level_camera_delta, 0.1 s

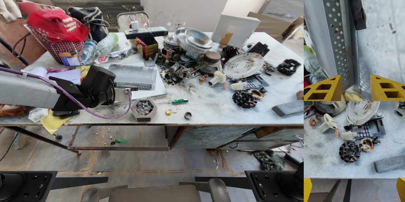R 475 129 257, -1 86 51, 100 0 1, 93. L -179 390 340, 6 64 76, -8 77 -64, 28. Camera 440, 0 82 58, 100 0 0

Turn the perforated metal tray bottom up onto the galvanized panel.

R500500500 L495464500507495498501
